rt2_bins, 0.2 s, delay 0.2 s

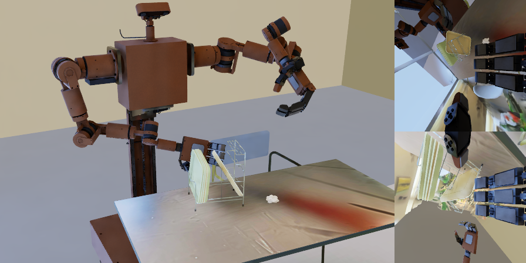R 290 140 98, 93 -34 15, -19 -79 -59, 52, tips -135 -49 134, -151 -109 132, -129 -138 130, -106 -164 117. L 557 309 466, -14 -95 -27, -8 28 -96, 53, tips -135 58 130, -148 119 129, -122 146 128, -96 168 116. Camera 1903 -788 939, -83 45 -34, 48 88 0

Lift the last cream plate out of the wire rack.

0 138 141 129 136 150 121 141 128 128 128 128 128 128 128 128 128 128 128 128 126 125 126 127 129 128 145 128 128 128 128 128 128 128 128 128 128 128 128
